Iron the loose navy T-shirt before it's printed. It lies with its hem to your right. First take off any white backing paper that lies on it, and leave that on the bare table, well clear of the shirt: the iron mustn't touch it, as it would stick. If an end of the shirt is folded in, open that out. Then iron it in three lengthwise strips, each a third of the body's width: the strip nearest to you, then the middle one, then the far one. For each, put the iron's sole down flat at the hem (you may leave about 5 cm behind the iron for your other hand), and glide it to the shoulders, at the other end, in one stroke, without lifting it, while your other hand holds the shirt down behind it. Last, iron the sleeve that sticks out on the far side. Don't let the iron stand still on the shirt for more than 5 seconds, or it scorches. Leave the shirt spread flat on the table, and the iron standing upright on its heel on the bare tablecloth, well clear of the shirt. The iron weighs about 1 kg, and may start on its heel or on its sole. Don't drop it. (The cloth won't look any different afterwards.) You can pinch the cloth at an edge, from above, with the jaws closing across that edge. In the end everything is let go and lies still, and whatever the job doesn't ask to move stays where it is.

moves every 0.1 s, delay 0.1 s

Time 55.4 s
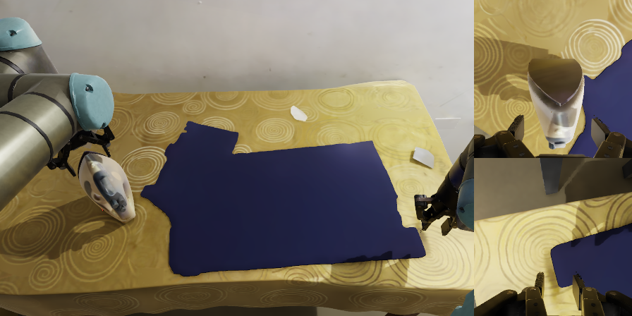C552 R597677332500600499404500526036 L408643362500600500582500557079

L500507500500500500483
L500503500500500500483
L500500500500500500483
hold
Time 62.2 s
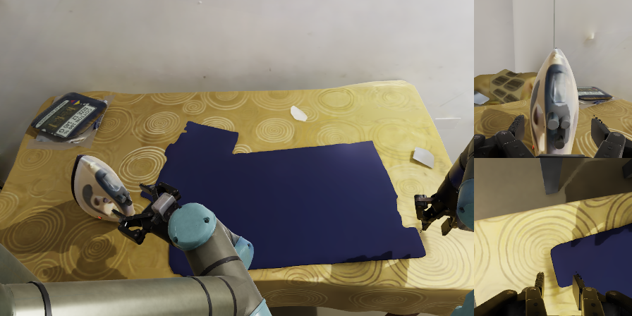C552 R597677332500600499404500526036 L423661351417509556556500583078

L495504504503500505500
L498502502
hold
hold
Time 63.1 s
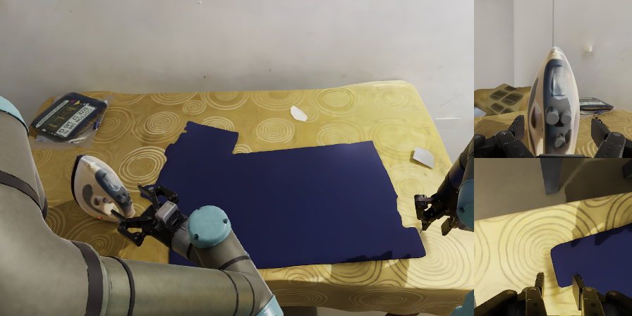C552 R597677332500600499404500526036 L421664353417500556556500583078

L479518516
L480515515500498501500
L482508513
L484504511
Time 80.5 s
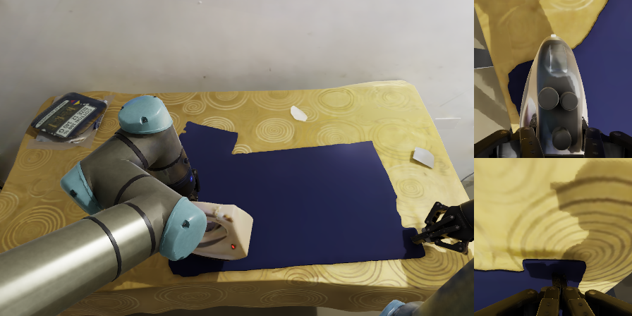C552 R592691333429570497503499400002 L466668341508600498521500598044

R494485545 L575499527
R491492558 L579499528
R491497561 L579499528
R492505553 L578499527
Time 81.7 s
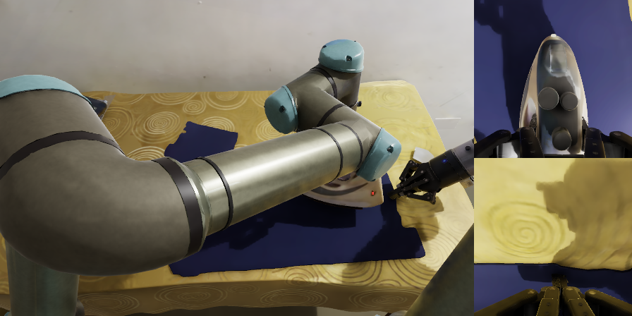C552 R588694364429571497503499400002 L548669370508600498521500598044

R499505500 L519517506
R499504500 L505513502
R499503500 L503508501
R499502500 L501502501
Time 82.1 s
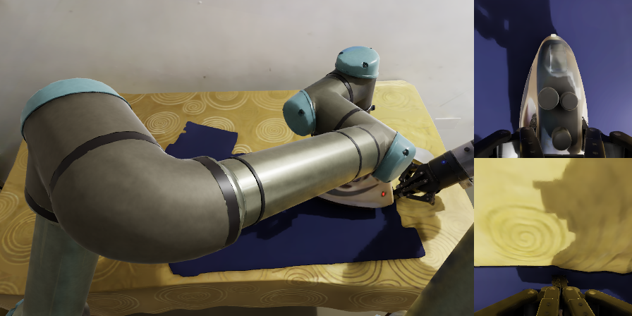C552 R588694364429571497503499400002 L555674372508600498521500598044

R499502500
R499502500
R499502500
R499502500
R499502500
R499502500
R499502500
L500502500
L500505500
L499506500
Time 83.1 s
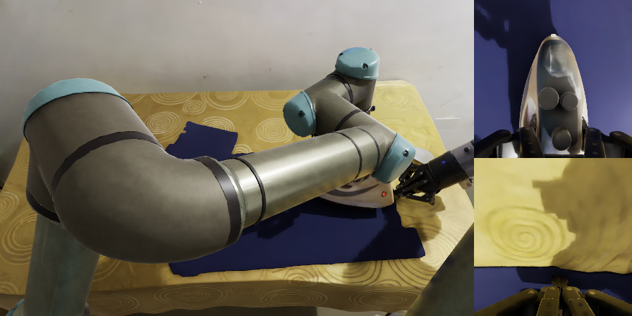C552 R588695364429571497503499400002 L555675372508600498520500598044

L500506500
L500504500
L500503500
L494501500
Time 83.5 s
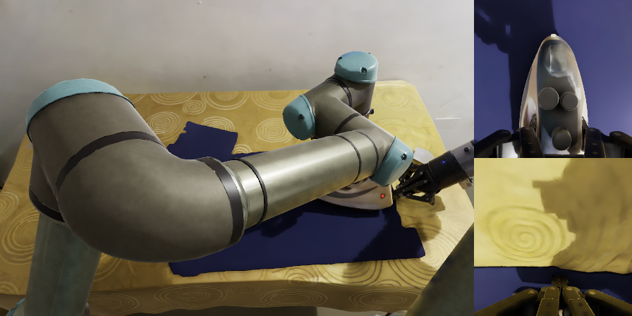C552 R588695364429571497503499400002 L555677372508600498520500598044

L488502500
L482501499
L482501499
L481502498
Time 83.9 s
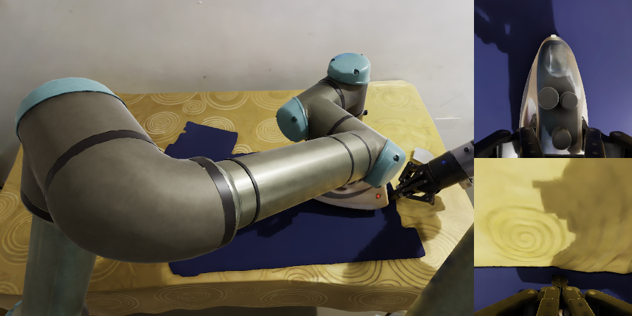C552 R588695364429571497503499400002 L552677372509600498520500598044

L482502499
L481502499
L485501499
L485501499
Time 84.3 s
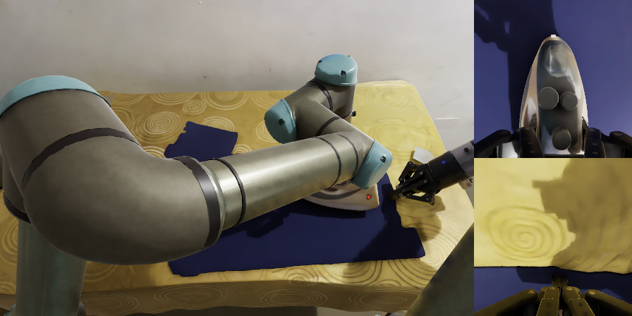C552 R588695364429571497503499400002 L546677372509600498520500598044

L484501498
L481501499
L481501498
L481502499
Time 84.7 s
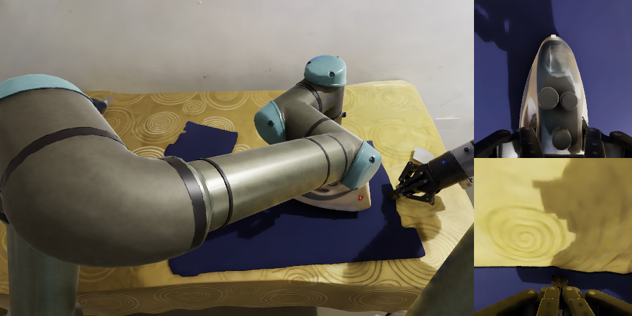C552 R588695364429571497503499400002 L541677372509600498520500598044

L481502499
L481502499
L485502498
L485502498
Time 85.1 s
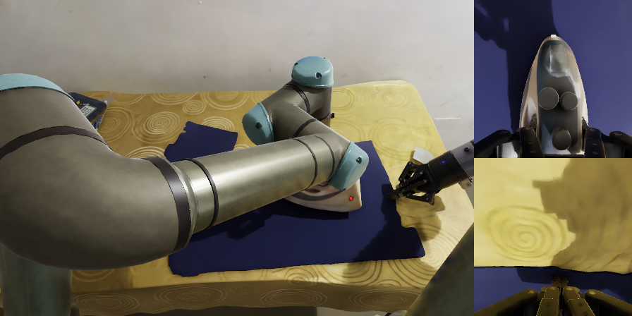C552 R588695364429571497503499400002 L535677372509600499520500598044

L484501498
L480501499
L480501499
L481502499
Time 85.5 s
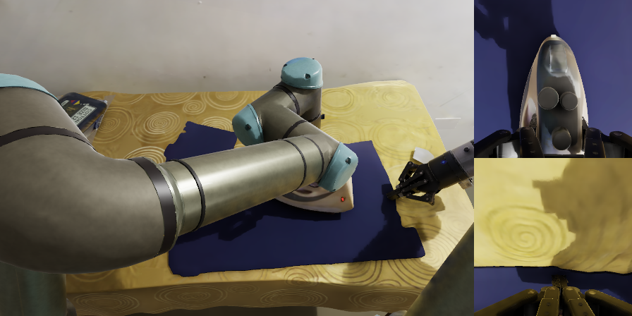C552 R588695364429571497503499400002 L531677371509600498520500598044

L481502498
L481502498
L485502498
L485502499
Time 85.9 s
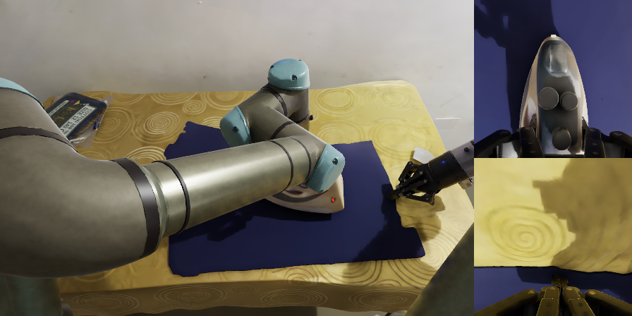C552 R588695364429571497503499400002 L524677371509600499520500598044

L484502499
L481502498
L481502498
L481502498
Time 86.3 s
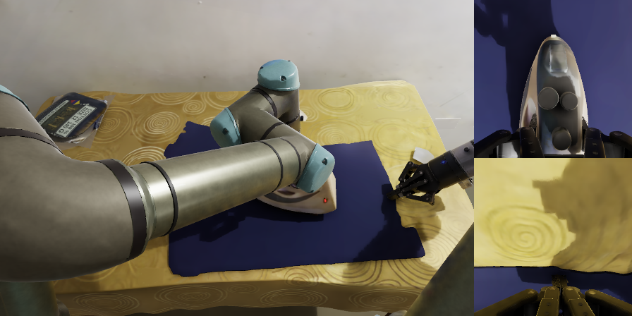C552 R588695364429571497503500400002 L520677371509600499520500598044

L480501499
L481501498
L485501498
L486502498
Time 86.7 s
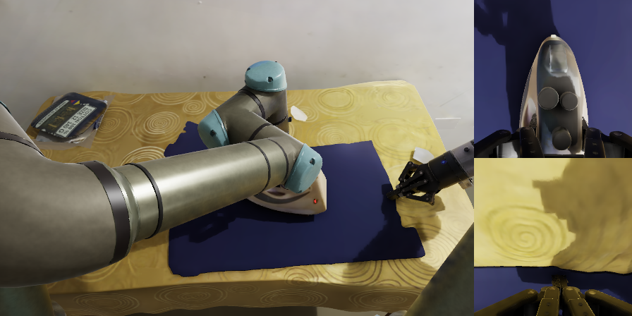C552 R588695364429571497503500400002 L513677371509600498520500598044

L484501499
L481501499
L481501498
L481501498
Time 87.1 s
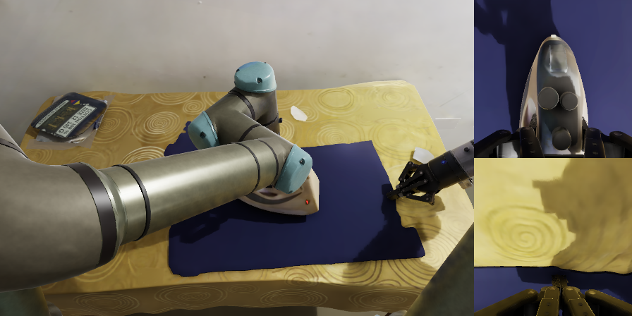C552 R588695364429571497503500400002 L508677371509600498520500598044

L481502498
L481501499
L486501498
L485501498
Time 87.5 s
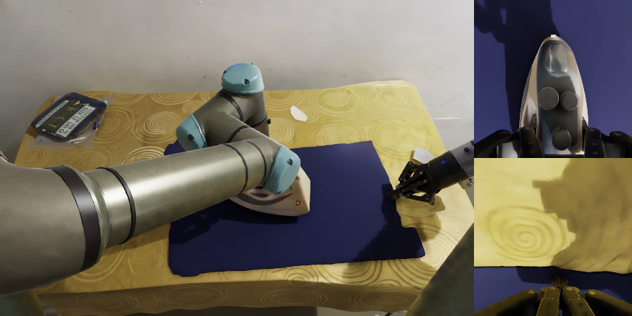C552 R588695364429571497503500400002 L502677370509600498520500598044

L485502498
L481502499
L481501498
L481501498
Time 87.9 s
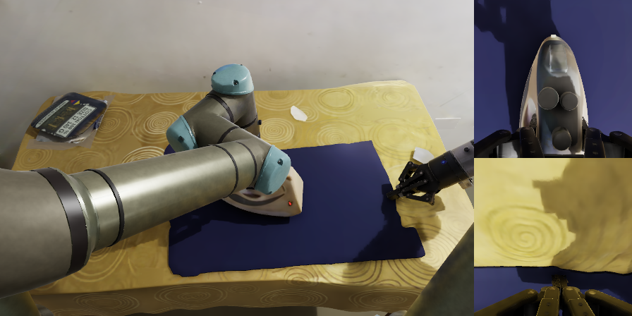C552 R588695364429571497503500400002 L498677370509600499520500598044

L481501498
L482501498
L485501498
L486501498
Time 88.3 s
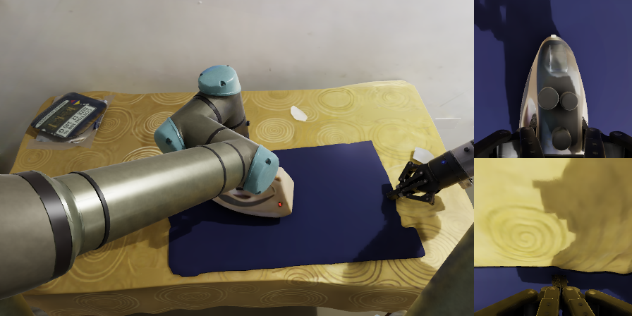C552 R588695364429571497503500400002 L491677370509600498520500598044

L484501499
L481501498
L481501498
R499502499 L482502498
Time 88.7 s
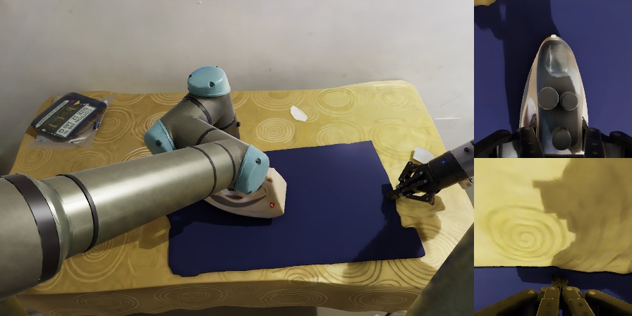C552 R588695364429571497503500400002 L487677370509600498520500598044

L482502499
L482502498
L485501498
L485501498
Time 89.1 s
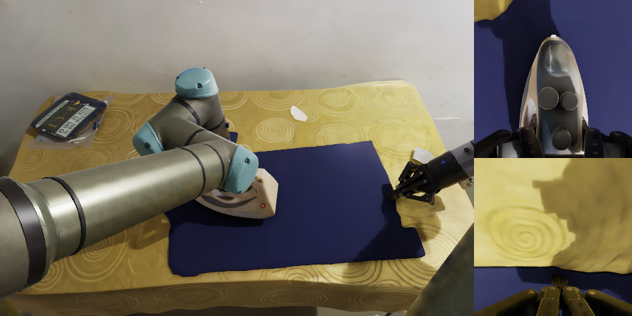C552 R588695364429571497503500400002 L480677369509600499520500598044

L484501498
L481501498
L482502498
L482502498
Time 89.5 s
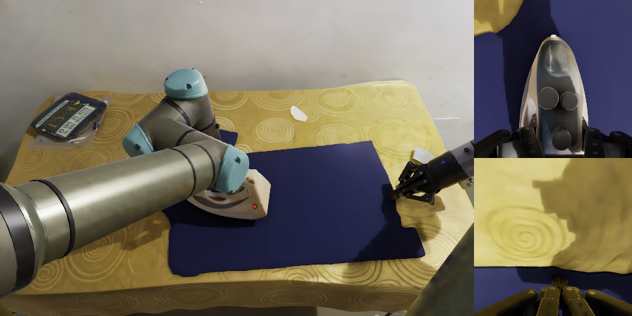C552 R588695364429571497503500400002 L475677369509600498520500598044

L482502498
L481501497
L485501498
L485501497
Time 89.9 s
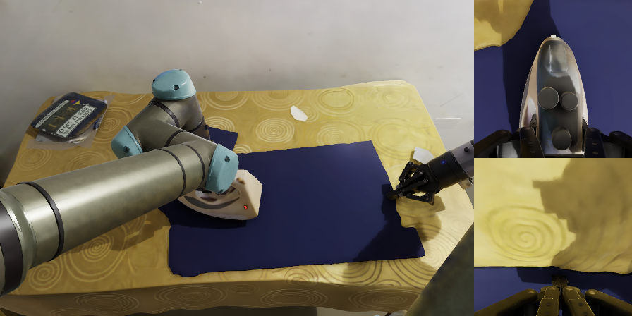C552 R588695364429571497503500400002 L469677369509600499520500598044

L484501498
L481501498
L482501498
L482501498
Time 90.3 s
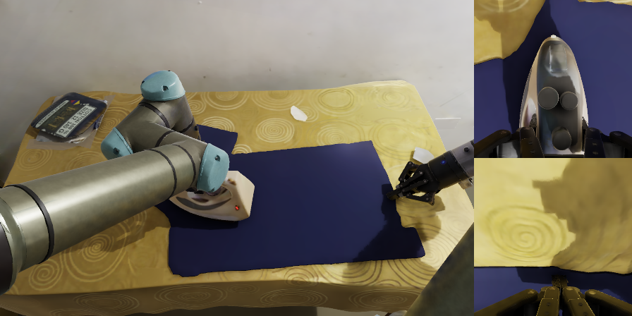C552 R588695364429571497503500400002 L464677369509600498520500598044

L482501497
L482501498
L486501498
L486501498
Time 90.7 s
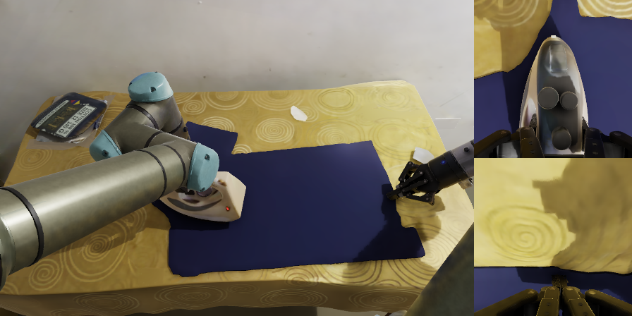C552 R588695364429571497503500400002 L458677368508600498520500598044

L485501498
L482501498
L482501498
L482501497
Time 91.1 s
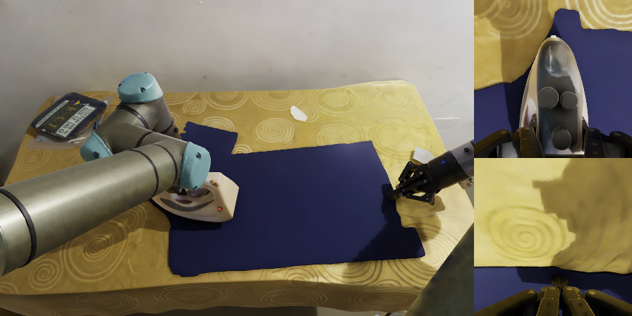C552 R588695364429571497503500400002 L453677368508600499520500598044

L483501497
L484501498
L486501498
L491482498
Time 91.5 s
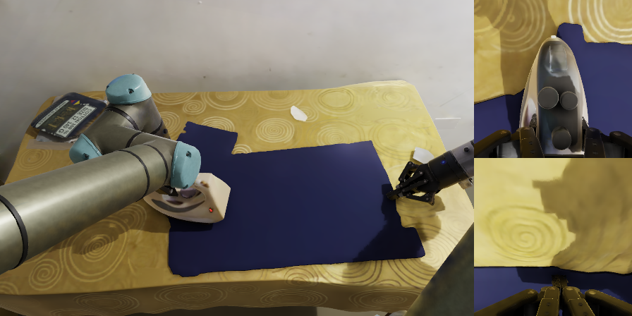C552 R588695364429571497503500400002 L447677368508600498520500598044

L495463498
L500466500
L500485501
L500501500
